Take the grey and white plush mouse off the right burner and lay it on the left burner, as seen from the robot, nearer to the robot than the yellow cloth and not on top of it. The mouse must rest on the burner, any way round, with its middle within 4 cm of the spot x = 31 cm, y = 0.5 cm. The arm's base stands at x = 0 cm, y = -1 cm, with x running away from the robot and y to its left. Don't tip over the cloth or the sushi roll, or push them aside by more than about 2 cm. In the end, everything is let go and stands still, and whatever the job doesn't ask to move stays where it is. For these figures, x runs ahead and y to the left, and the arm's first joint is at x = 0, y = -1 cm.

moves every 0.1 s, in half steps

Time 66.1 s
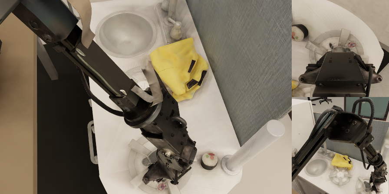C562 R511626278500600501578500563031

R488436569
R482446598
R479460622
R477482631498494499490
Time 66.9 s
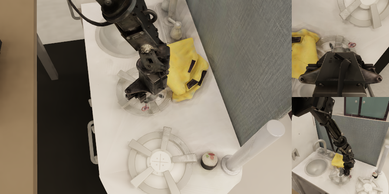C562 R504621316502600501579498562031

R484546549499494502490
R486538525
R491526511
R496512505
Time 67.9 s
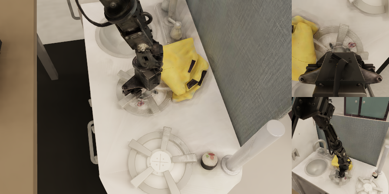C562 R502627321501600501578499563031

hold
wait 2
R497502500502500501526
R500500500500500500526
R500500500500500500521
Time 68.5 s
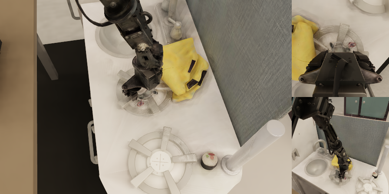C562 R502627321501600501578499562053

hold
hold
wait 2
R500476500
R500452500
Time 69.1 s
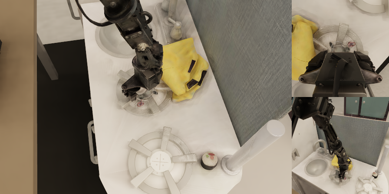C562 R501626321500600501578500562055

R503420500
R506394500
R508408499
R507432498
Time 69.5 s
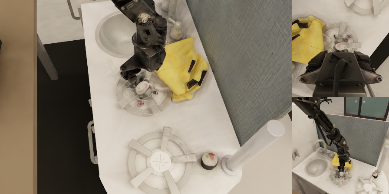C562 R502610321500600502578499562055

R503464497
R503484497
R500492497
R500494497
R500494497
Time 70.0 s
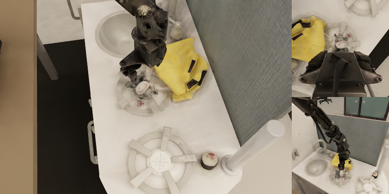C562 R502608321500600502578499562055

R500494497
R500494497
hold
hold
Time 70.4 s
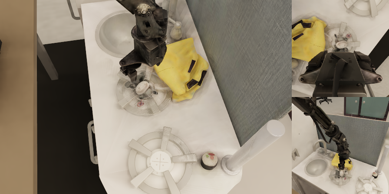C562 R502607321501600501578498563055

hold
hold
hold
hold
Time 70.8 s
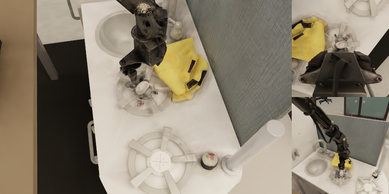C562 R502607321501600501578498563055

hold
hold
hold
hold
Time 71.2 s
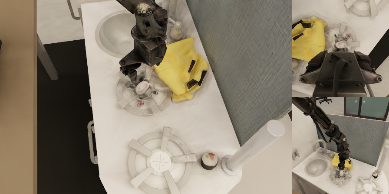C562 R502607321501600501578499563055

hold
hold
hold
hold
